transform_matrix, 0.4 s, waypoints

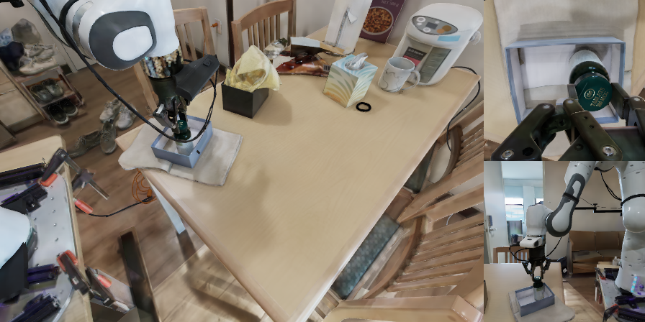R 460 87 130, 1 2 -100, -78 -63 -2, 40. Camera 358 -421 581, 32 54 -78, 86 -51 0
matrix: 0.632 -0.775 0.007 0.460 -0.775 -0.632 0.015 0.087 -0.007 -0.015 -1.000 0.130; gripper: 0.040

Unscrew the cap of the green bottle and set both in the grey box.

matrix: 0.645 -0.764 -0.003 0.445 -0.764 -0.645 0.007 0.120 -0.007 -0.002 -1.000 0.147; gripper: 0.000
